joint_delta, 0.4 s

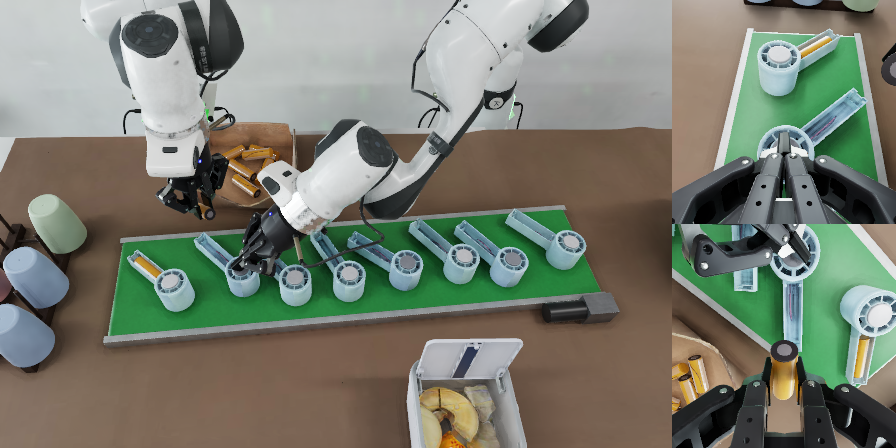R joints 21 -6 -3 -130 -1 126 -26, 482 -246 157, 2 1 -100, 70 -71 1, 21. L joints -14 44 -40 -93 -9 160 55, 565 -183 97, 10 -65 -75, -99 -14 -1, 0. Camera 1055 -47 880, -59 4 -80, 4 100 2

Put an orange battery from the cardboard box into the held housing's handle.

R501598502555505532490479 L502504500492500505504499
